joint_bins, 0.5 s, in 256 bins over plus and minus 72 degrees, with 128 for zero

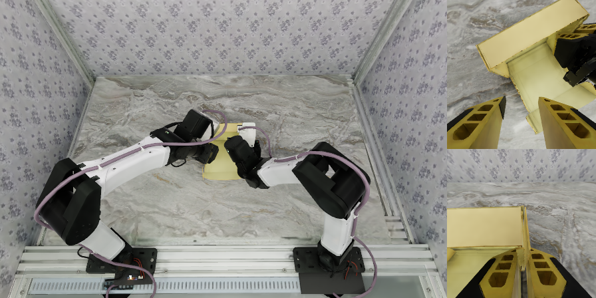R joints 44 109 49 23 40 25, 390 -71 62, 88 -3 -47, -2 -100 2, 6. L joints -40 93 63 -28 -4 -7, 326 63 109, 46 -26 -85, -50 -87 0, 44. Camera -112 -3 855, 50 1 -86, 0 -100 -1

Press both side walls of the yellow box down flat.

128 128 128 128 128 128 0 122 130 122 132 115 111 117
